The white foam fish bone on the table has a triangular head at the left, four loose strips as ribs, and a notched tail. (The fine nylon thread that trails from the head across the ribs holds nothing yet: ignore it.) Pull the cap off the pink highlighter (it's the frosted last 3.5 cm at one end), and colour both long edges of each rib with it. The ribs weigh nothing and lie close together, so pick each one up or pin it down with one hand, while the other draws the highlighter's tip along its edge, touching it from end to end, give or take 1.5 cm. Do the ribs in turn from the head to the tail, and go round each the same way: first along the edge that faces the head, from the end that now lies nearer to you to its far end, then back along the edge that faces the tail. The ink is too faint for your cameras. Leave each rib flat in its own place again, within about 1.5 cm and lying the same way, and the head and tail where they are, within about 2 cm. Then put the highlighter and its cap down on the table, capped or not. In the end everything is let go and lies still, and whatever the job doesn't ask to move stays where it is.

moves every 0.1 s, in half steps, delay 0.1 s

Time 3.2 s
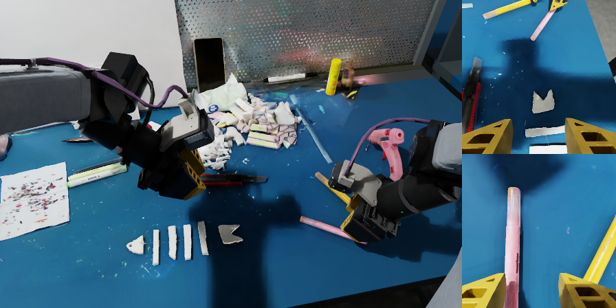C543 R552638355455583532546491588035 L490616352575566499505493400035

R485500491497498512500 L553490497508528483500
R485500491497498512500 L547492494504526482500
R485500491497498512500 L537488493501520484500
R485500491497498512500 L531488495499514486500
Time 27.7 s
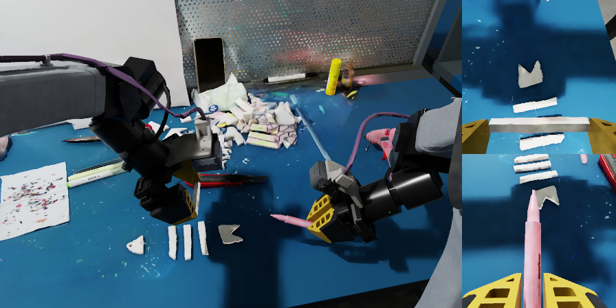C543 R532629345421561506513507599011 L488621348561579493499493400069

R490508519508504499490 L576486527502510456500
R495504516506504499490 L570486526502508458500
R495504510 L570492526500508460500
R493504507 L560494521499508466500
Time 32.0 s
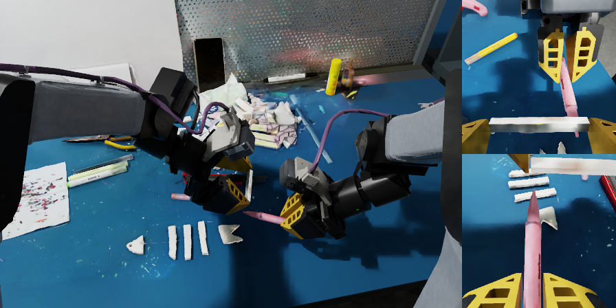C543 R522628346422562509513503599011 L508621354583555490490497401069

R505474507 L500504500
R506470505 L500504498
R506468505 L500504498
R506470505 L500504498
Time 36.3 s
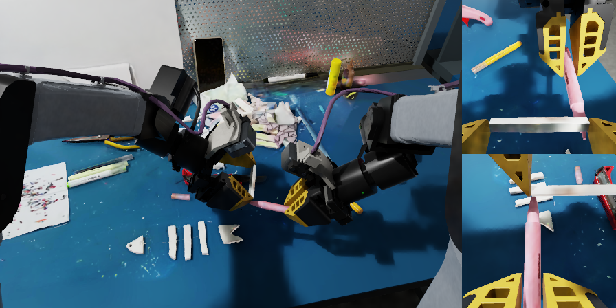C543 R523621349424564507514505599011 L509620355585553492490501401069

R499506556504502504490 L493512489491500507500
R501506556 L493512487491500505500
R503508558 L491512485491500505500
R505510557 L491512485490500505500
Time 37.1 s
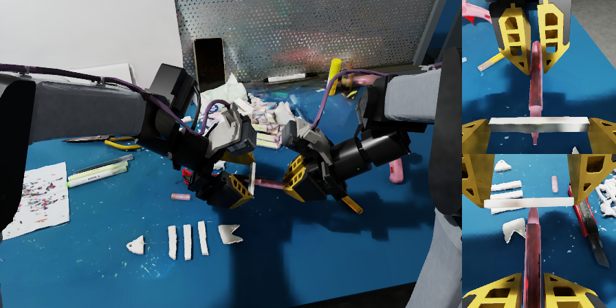C543 R523619359422562508514504599011 L509620357584553494490504401069

R504516541 L492512477486502505500
R505516539 L492510477486502505500
R505520531 L492510475486502505500
R506524525 L492510475484502505500
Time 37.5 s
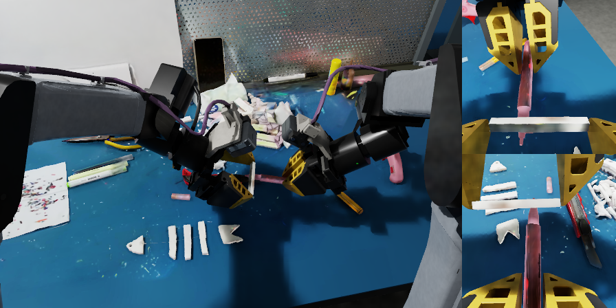C543 R523619361422562508513504599011 L509620357584554495491505401069

R504524522 L492510475484502505500
R504524522 L492510475484502505500
R504524522 L492510475484502505500
R504524522 L492510475484502505500
R504524522 L492510477484502505500
R504522522 L494508479486502503500
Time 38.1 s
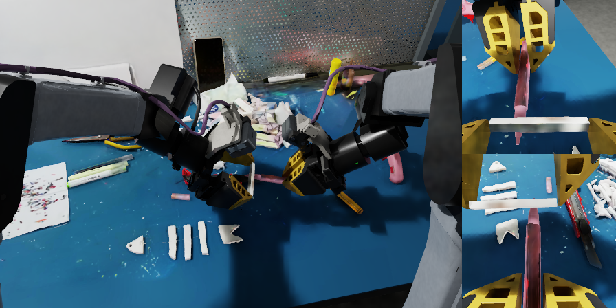C543 R523620362421561508513505599011 L509620357584554494490503401069

R504520520 L496506482488502503500
R505516514 L497504484490502501500
R505516512 L497504486490502501500
R505516512 L497504486490502501500
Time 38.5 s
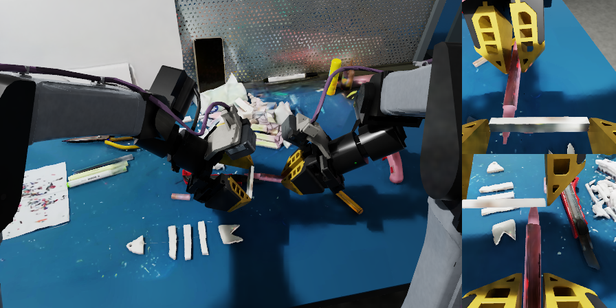C543 R523620363421561508513505599011 L509621356583555493490502401069

R505516510 L497504486490502501500
R505514510 L497502486490502501500
R505514510 L497504488490500501500
R517528510 L499502488490500501500
R527540508 L499502488490500499500
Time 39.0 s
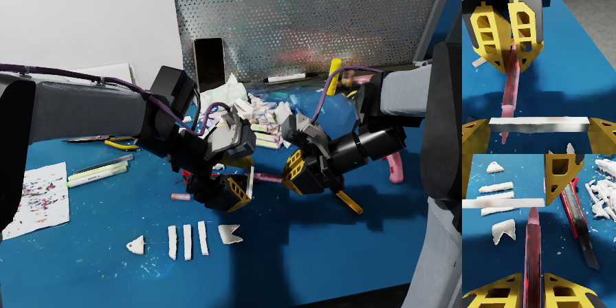C543 R523620363421561508513505599011 L508621356583555493490502401069

R544550506 L499502488490500499500
R558556503503500494490 L499500492492500499500
R552550481502502496490 L501500492494500497500
R536542457500502500490 L503498494
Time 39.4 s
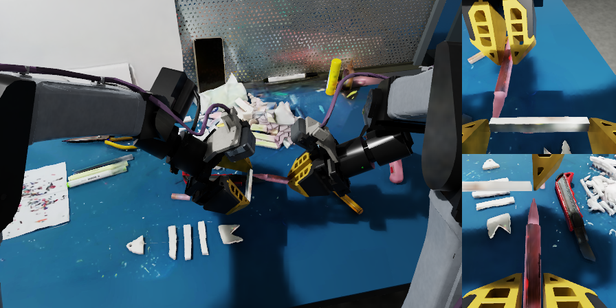C543 R529623365419557512517503599011 L507622354582557491490498401069

R512538429498500504490 L506490501
R504536416498500504490 L508484505503502492500
R502522430502500500490 L508482505503502492500
R507514446506502497490 L510482505503502492500
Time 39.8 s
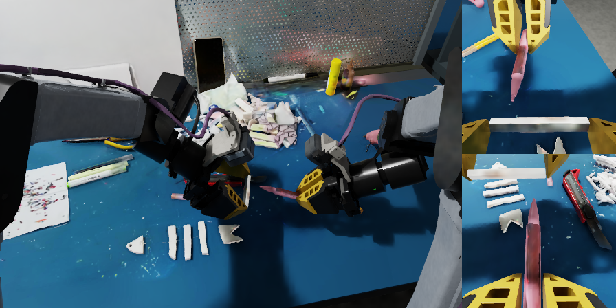C543 R529625356415550513519507598011 L507624353581558490490496401069

R504516452504500496490 L509480507503502492500
R502522452501500494490 L509478509505502490500
R502524454499498494490 L511478511505502490500
R503526462499498492490 L511476511507502491500
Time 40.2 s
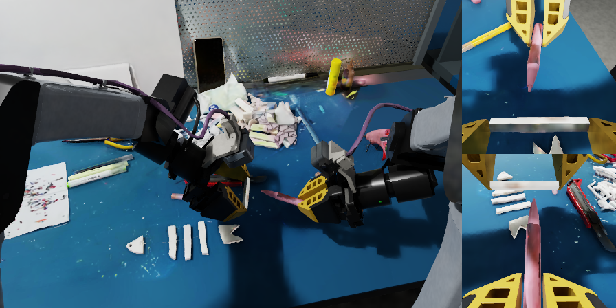C543 R529624352413546516521505598011 L507624352581558489490494401069

R505526464499498490490 L513476511507502491500
R504526460499498490490 L511474511507502491500
R502526456497498488490 L511474511507502491500
R502524458497498488490 L511474511507502491500
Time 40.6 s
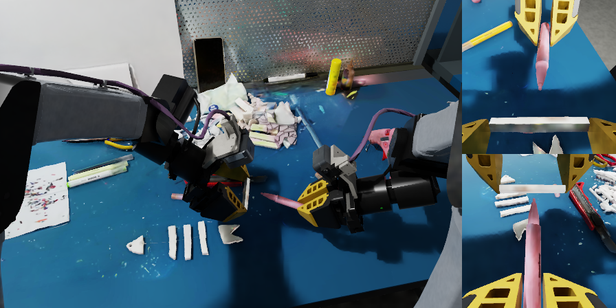C543 R529623350412544517521504598011 L507624352580558489490494401069

R503526464497496488490 L511474511507502489500
R505528470495496488490 L511474513507502489500
R506530472495496488490 L511474511507502489500
R507530470493498487490 L513474511507502491500
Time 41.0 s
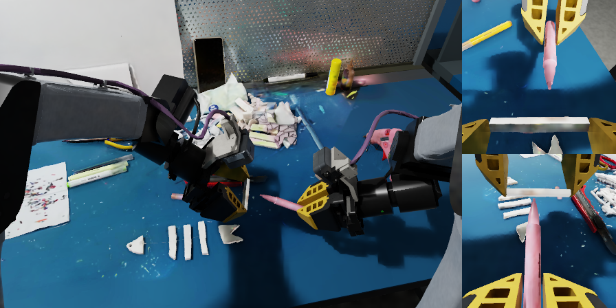C543 R528623349412544518521503598011 L507625352580558489490494401069

R507530470493498487490 L513474509507502491500
R507530470493498487490 L513474511507502491500
R505532470493496487490 L511474511507502491500
R505532470493496487490 L511474513507502489500
R505532470493496487490 L511474513509502489500
R505532470493496487490 L511474513509502489500
R505532470493498487490 L511474511507502491500
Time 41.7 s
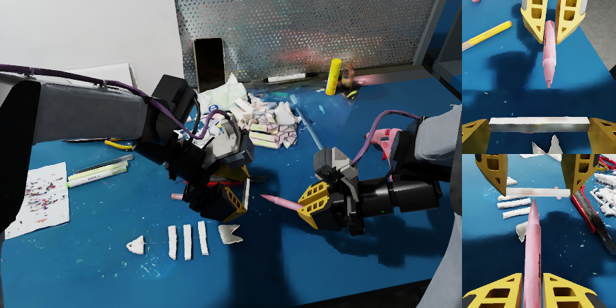C543 R528623348412544518521503598011 L507625352580558489490494401069

R506528474493498487490 L511474509507502491500
R506524480495498488490 L511474509507502491500
R508524483495498488490 L511474511507502491500
R508524483495498488490 L511474511507502491500
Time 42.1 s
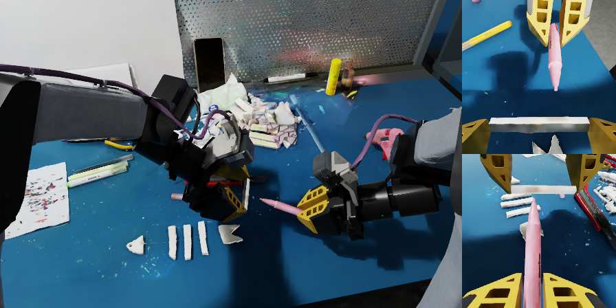C543 R528624348412544518521503598011 L507625352580558489490494401069

R506524482495498488490 L511474511507502489500
R506524482495496488490 L513474511509502489500
R506524482495496488490 L511474511507502489500
R506524482495496488490 L511474509507502491500
R506524482495498488490 L511474511507502491500
R506524482495498488490 L511474509507502491500
R506522482495498488490 L511474511507502491500
R507520485495498488490 L511474511507502491500
R507520485495498488490 L511474511507502491500
R507520485495498488490 L511474513509502489500
R507522487495498484490 L511474513509502489500
R509524487494498479490 L511474511507502489500
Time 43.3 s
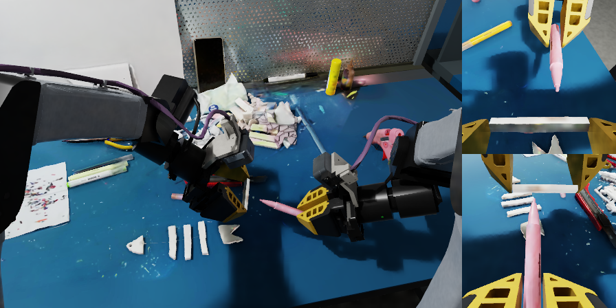C543 R528624347412544518521503598011 L507625352580558489490494401069

R507524487494498479490 L511474509507502491500
R507522487494498481490 L511474509507502491500
R507522487491500485490 L511474509507502491500
R507522487491500487490 L511474511507502491500
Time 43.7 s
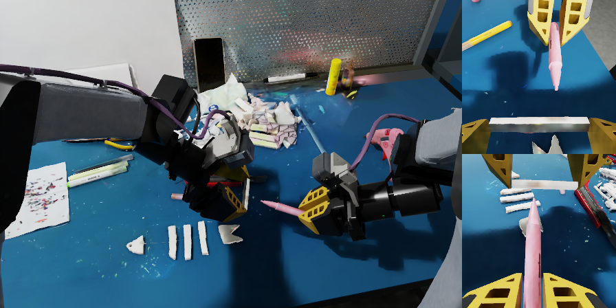C543 R529624347414547518521502598011 L507625352580558489490494401069

R507522487491500487490 L511474511507502491500
R505522488493500487490 L511474509507502491500
R505522486491500487490 L511474509507502491500
R505522486491500487490 L511474511507502491500
R505520486491500487490 L509476511507502491500
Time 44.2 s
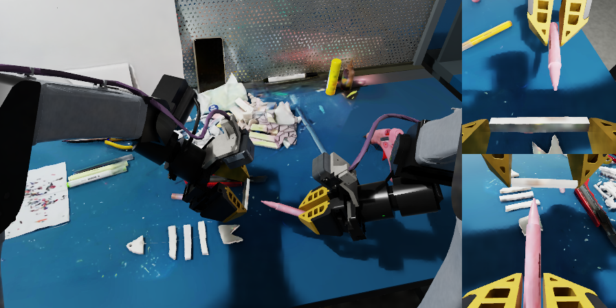C543 R529624347414547518521502598011 L507625352580558489490494401069

R505520486493500489490 L511474511507502491500
R505520486493500489490 L511474511507502491500
R505520486493498489490 L511474509507502491500
R505520486493498489490 L509474511507502491500
R505520486493498489490 L511474511507502491500
R505520486491498489490 L511474511507502491500
R503520486491498489490 L511474509507502491500
R503518486493500489490 L511474511507502491500
R503516488493500491490 L511474511507502491500
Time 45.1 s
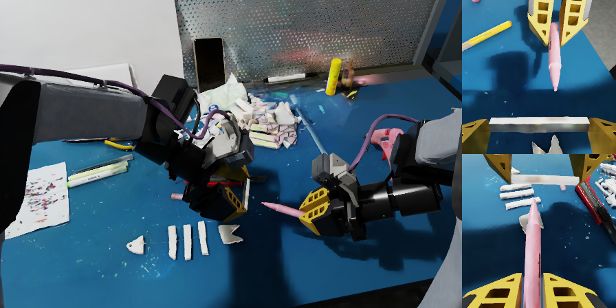C543 R529625347414549518521502598011 L507625352580558489490494401069

R503516488493500491490 L511474511507502491500
R503514490495500491490 L509474511507502491500
R503514490495500491490 L511474511507502491500
R503514490495500491490 L509476511507502491500
R503514490495500491490 L511476509507502491500
R503514490495500491490 L511476509507502491500
R503512492495500493490 L511476509507502491500
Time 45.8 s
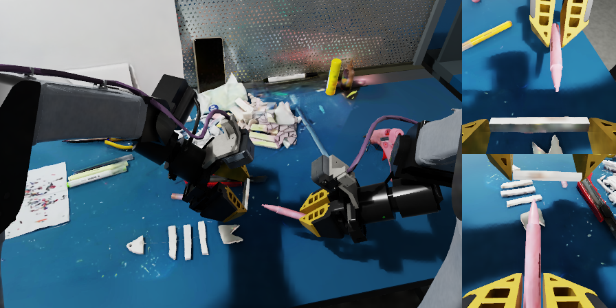C543 R529626346415550517521503598011 L507624352580558489490494401069

R503508494 L509476511507502491500
R500504498 L509476511507502491500
L509476509507502491500
L509478509507502493500
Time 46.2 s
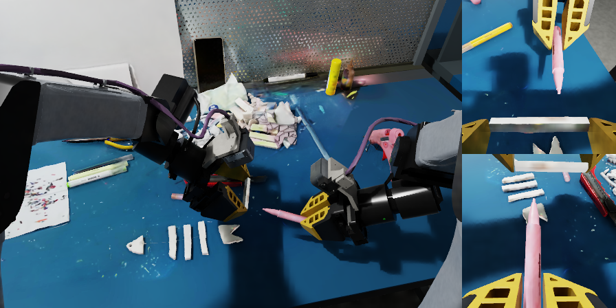C543 R530627346416552516521504598011 L507624352581558488490494401069

L509480509507502493500
L507480509507500493500
R475510490 L504492504502500496500
R451520482 L500504498498500500500
R443510487 L500504498
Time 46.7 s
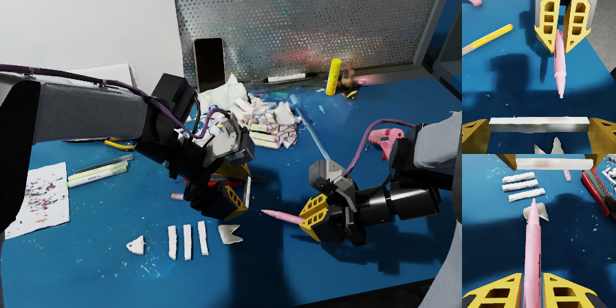C543 R526629343416553515520505598011 L507624353581557489490495401069

R451494506 L500504498
R478474524506506501490 L500504498
R494468520504506502490 L500504498
R505466514 L500504498
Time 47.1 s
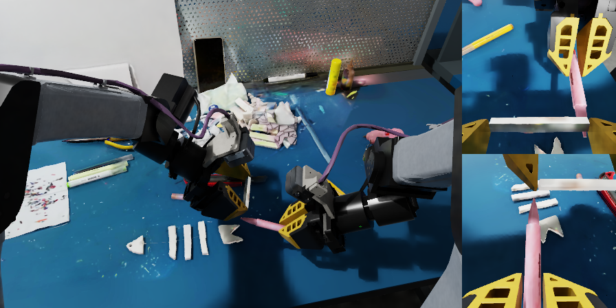C543 R521627343417553515520504598011 L507624353581557489490495401069

R507466513 L500504498
R505470512 L500504498
R503476510 L500504498
R503480516 L498504498
